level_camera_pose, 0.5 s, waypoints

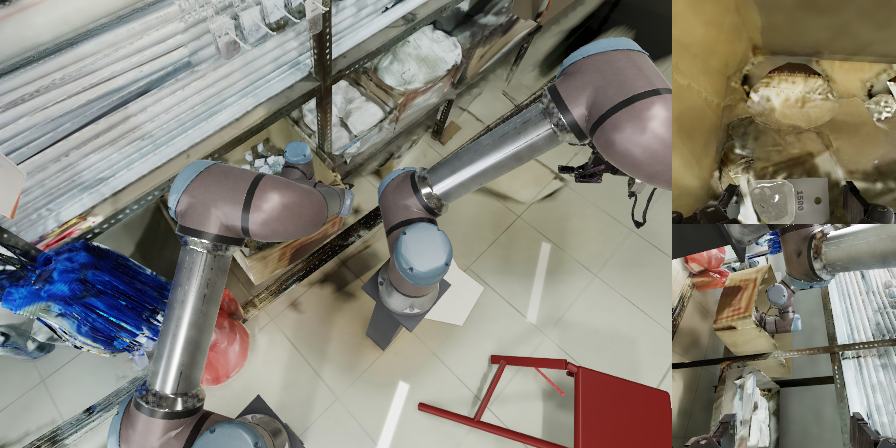R 573 764 606, -93 22 30, -16 -97 20, 87. L -92 1145 665, 5 100 -3, -74 2 -67, 82. Camera 1160, 0 88 47, 100 0 0
R643691401407522530484403520087 L477786416505600497426502433082

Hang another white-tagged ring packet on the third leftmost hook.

R643691402407522530483403520088 L477787416505600497426502433083
